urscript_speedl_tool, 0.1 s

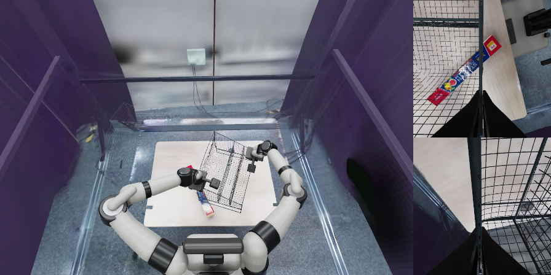R 267 1146 636, 9 96 25, -95 1 31, 3. L -43 1047 408, 16 98 -8, -32 -2 -95, 3. Camera 1323, -1 82 57, 100 2 0

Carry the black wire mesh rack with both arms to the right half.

speedl(in_tool([-0.028, -0.056, 0.010, 0.00, 0.00, 0.00]), a=5) # right
rq_move(255) # right
speedl(in_tool([0.056, -0.029, 0.011, 0.00, 0.00, 0.00]), a=5) # left
rq_move(255) # left
